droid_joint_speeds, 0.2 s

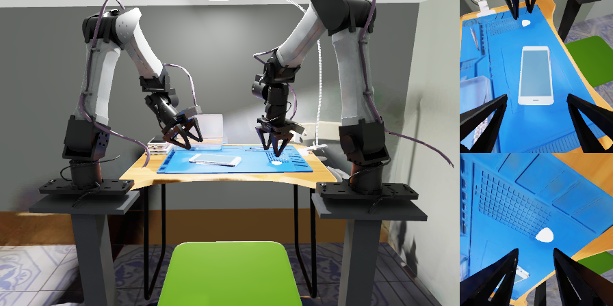R joints 33 105 64 -43 0 89, 287 -127 48, 9 7 -99, -83 -55 -12, 51. L joints -13 116 72 -48 45 93, 311 118 63, -18 -69 -70, -97 25 0, 90. Camera -677 -64 316, 96 7 -28, 7 -100 -1

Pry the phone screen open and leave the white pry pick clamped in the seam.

[-0.01, 0.09, 0.07, -0.06, 0.02, -0.06, 0.44, 0.00, 0.00, 0.00, 0.00, 0.00, 0.00, 0.00]
